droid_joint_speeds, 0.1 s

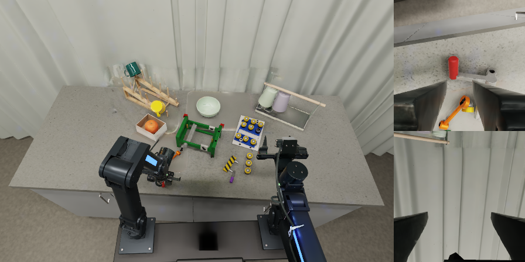R joints -2 21 8 9 2 -2, 268 -269 354, 99 -6 -8, 6 100 -4, 86. L joints -21 101 29 -9 -9 -8, 231 197 77, 18 8 -98, 21 97 12, 33. Camera -164 44 1059, 56 -2 -83, -3 -100 0

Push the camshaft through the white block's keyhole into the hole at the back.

[0.00, 0.00, 0.00, 0.00, 0.00, 0.00, 0.00, 0.03, 0.15, 0.06, 0.05, -0.01, 0.01, 0.63]
